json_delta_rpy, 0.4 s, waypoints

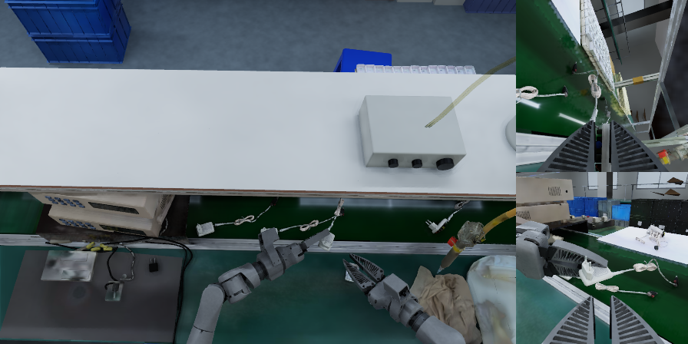R 358 -227 131, 71 58 -40, 63 -78 -1, 21. L 446 -151 117, 54 -82 -20, -10 -29 95, 19. Camera 67 43 1278, 46 2 -89, 3 -100 0

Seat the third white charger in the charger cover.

{"right": {"position": {"x": 12.4, "y": 2.4, "z": 17.1}, "rotation": {"roll": 1.2, "pitch": -2.3, "yaw": 17.3}, "grip": 0.24}, "left": {"position": {"x": 0.0, "y": 0.1, "z": -0.2}, "grip": 0.00}}
